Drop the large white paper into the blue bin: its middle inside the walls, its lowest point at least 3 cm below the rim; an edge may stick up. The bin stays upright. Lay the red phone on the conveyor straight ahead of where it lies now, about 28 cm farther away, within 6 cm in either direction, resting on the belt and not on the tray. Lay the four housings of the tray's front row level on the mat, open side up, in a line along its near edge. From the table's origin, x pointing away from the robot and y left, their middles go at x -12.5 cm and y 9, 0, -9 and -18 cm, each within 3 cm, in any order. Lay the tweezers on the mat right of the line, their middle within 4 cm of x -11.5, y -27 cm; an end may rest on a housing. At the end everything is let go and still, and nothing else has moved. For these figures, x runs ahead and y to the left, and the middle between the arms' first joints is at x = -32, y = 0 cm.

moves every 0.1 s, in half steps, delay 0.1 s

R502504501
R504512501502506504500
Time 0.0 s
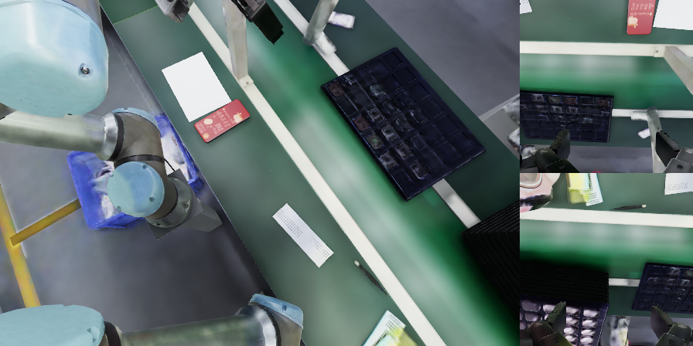C574 R595587211542586528443501582087 L507588342542587525445503583088

R512528501506512509500
R518544502509518516500
R522560503509522518500
R523572506510528524500
R524584507511532527500
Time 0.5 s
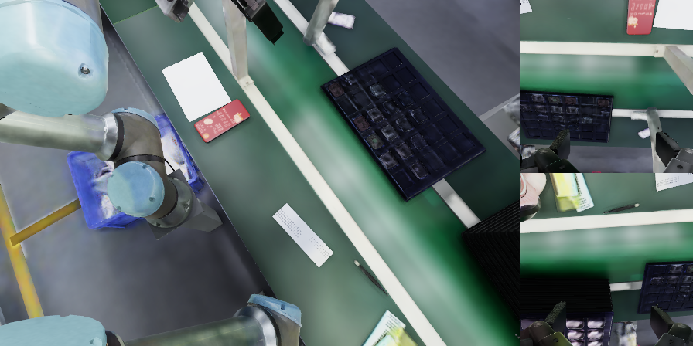C574 R598595212537589528453492588087 L507588342542587525445503583088

R523594509511536530500
R521604512511540530500
R515614513509544533500
R510620517508546534500
R503624517507548536500
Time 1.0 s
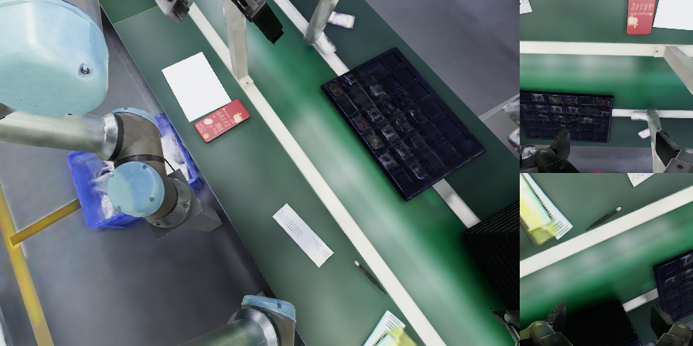C574 R603617214524593527486476596087 L507588342542587525445503583088

R496626519505550535500
R489628519501550534500
R482626519499550533500
R474622516496548531500
R470616516494548530500
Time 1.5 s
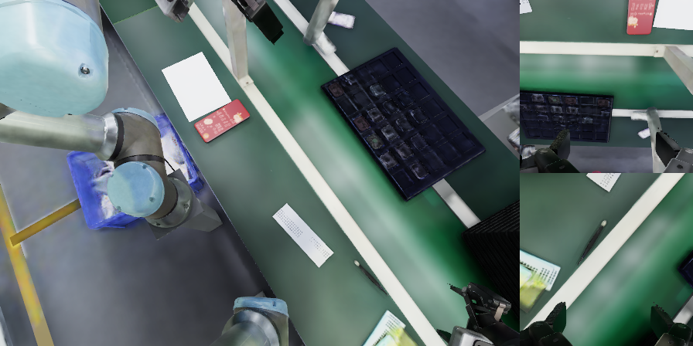C574 R601646218508597523530476592087 L507588342542587525445503583088

R465608515493544529500
R462600513492542526500
R462590510491538523500
R463580509489534519500
R467566506492528516500
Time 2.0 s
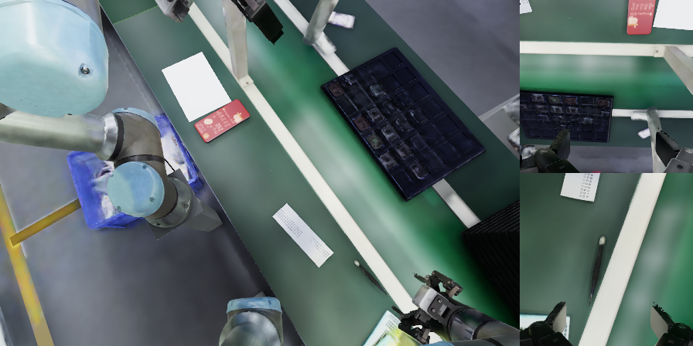C574 R593668221494598516562491578087 L507588342542587525445503583088

R471554504492522512500
R476540503494518508500
R484524502496510507500
R493510500498504503500
hold
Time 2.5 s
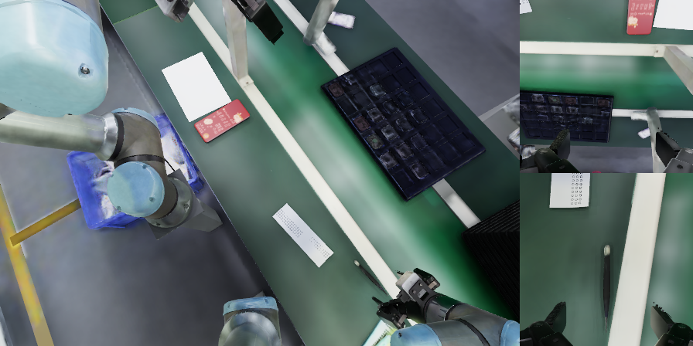C574 R588678222488598513573500568087 L507588342542587525445503583088

hold
hold
hold
R494512505500500500469
R490520510500500500469
R485528514500500500470
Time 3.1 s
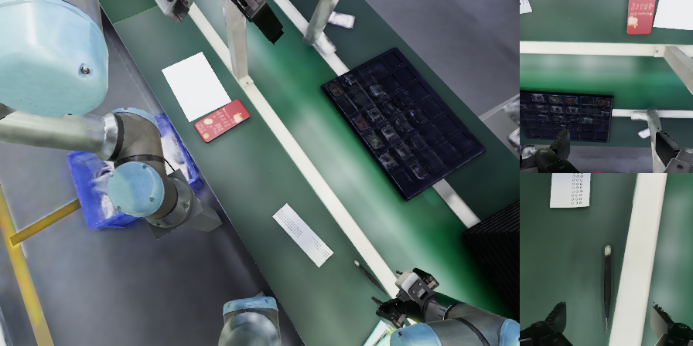C574 R587679222488599513573500568079 L507588342542587525445503583088

R489522512500500500485
R487522513500500500469
R487524513500500500469
R484528513500500500469
R488522511500500500485
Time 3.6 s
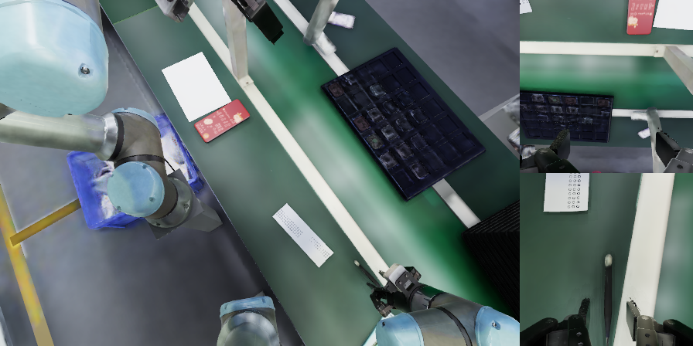C574 R585685225489599512573500568033 L507588342542587525445503583088

R493516507502500501495
R497514505
R499516502499500502491
R497514501499500502495
R497514501500500500495
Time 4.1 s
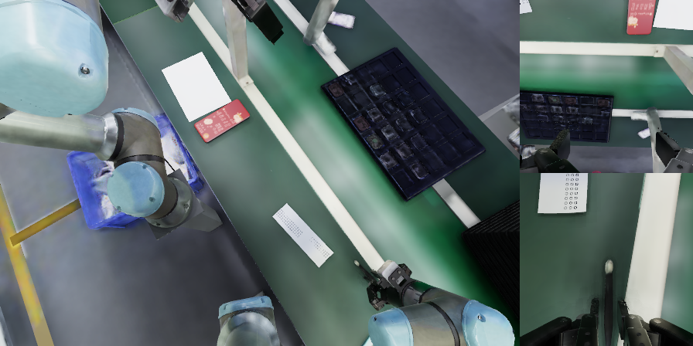C574 R583689226488598513573500568019 L507588342542587525445503583088

R500512500
R500508500500500500483
R500504500500500500483
R500500500500500500483
R500500500500500500492
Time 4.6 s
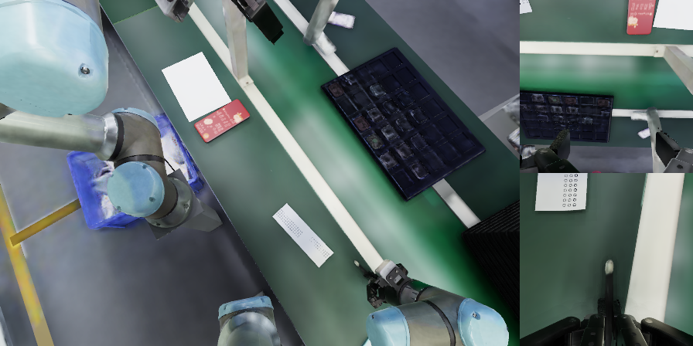C574 R583690227488598513573500568008 L507588342542587525445503583088

R500500500500500500492
R500500500500500500492
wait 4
R499488497
R499476494
R500466493
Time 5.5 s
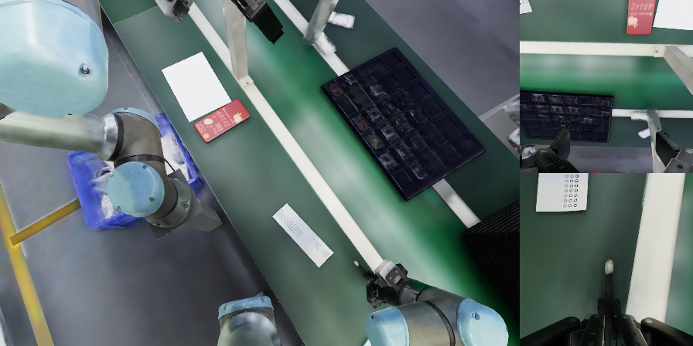C574 R583690226488598513573500568008 L507588342542587525445503583088

R503466492
R503466492
R503466492
R502468494
R502480497
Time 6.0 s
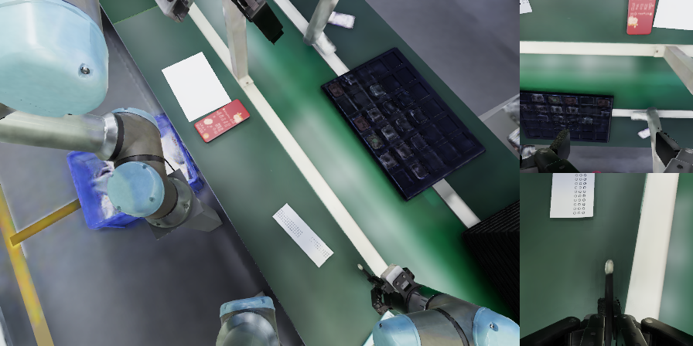C574 R583682225488598513573500568008 L507588342542587525445503583088

R501492498
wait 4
R501498498
R497498493500494500492
R491498489498488499492
R482498480499478497492
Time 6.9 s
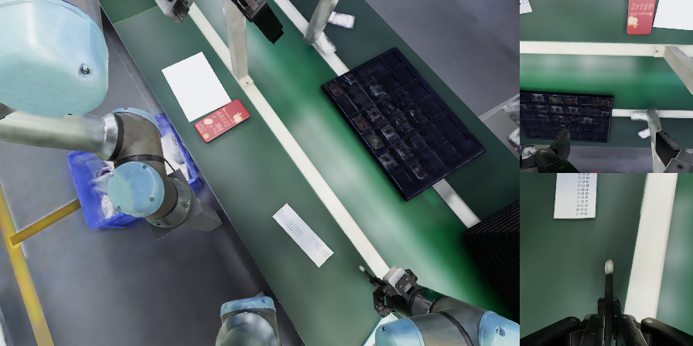C574 R583681224488598512572500570008 L507588342542587525445503583088

R476498474498472496492
R473498469499466497492
R469498467498462496492
R465498462499456497492
R460500459498452496492
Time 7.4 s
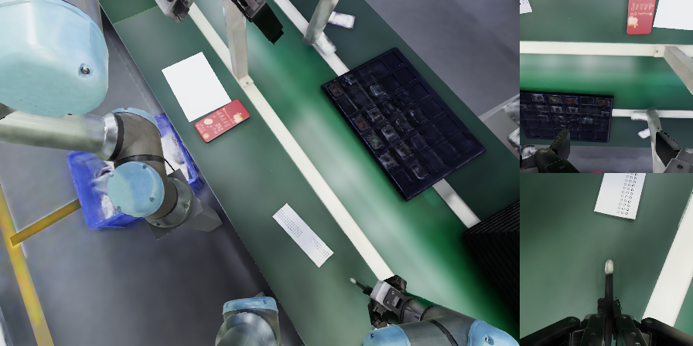C574 R577680217488599508553499585008 L507588342542587525445503583088

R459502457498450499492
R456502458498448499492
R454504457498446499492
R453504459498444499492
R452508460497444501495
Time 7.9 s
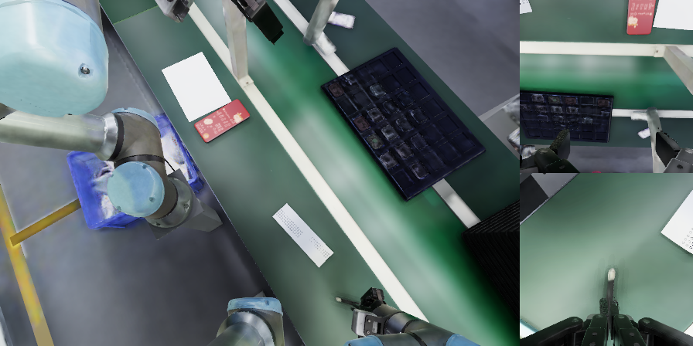C574 R567680208488599502515500599002 L507588342542587525445503583088

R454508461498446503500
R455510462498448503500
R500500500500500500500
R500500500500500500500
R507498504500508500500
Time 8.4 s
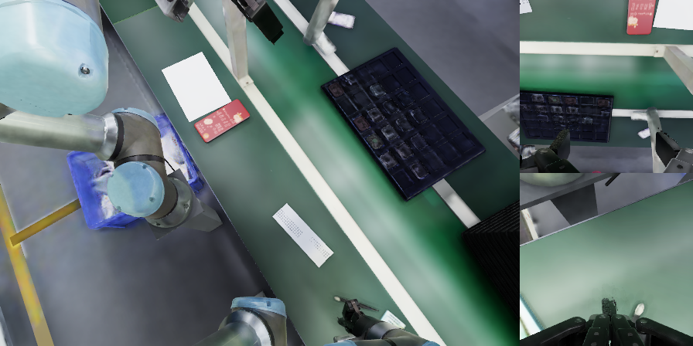C574 R561682202487599497486501599000 L507588342542587525445503583088

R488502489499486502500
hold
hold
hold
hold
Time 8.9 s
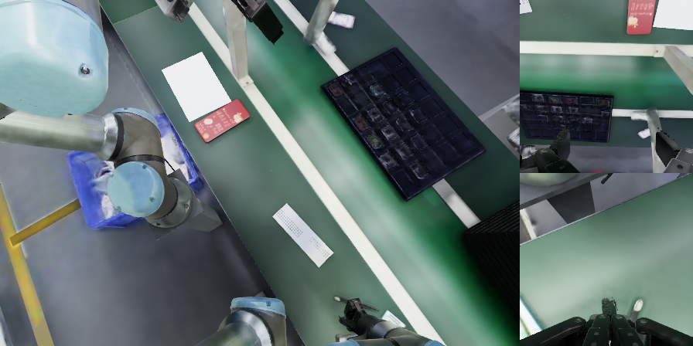C574 R560682202487599497485501599000 L507588342542587525445503583088

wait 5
R511500505502508501514
R522502510502516501510
R531502511502522501509
R528502509502520501500
R525500510502518501509
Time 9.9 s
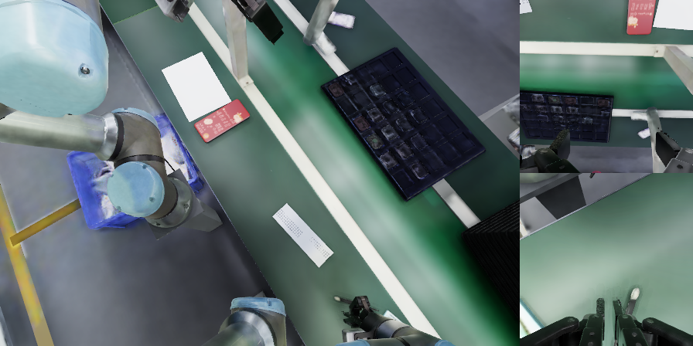C574 R564682203486599499494500600010 L507588342542587525445503583088

R523500509501516503510
R523500509499514502510
R520500506500514500500
R517500507500512500500
R515500506502512501500
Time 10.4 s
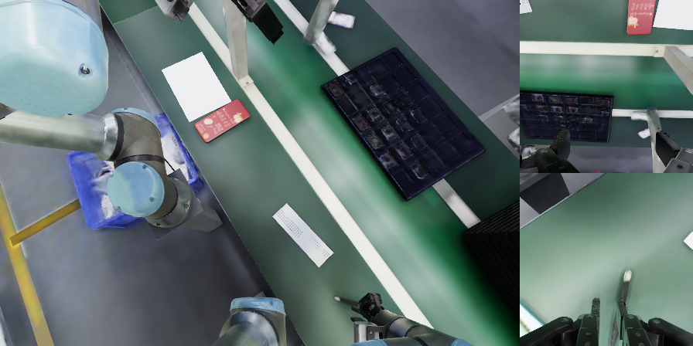C574 R569682205485599501506500600019 L507588342542587525445503583088

R513500506502508501500
R509500504502508501510
R509500504500506500510
R512500503500508500510
R509500504500506500500
